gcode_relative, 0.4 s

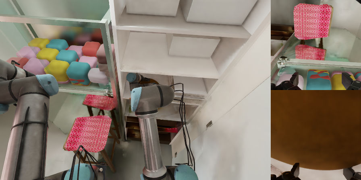R 834 -104 22, 60 -43 -67, 38 89 -23, 88. L 379 471 402, 44 -1 -90, 2 100 0, 87. Camera -52 6 917, 64 -1 -77, 1 -100 2

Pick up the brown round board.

T1 G91 G1 X-32.2 Y-22.0 Z2.3
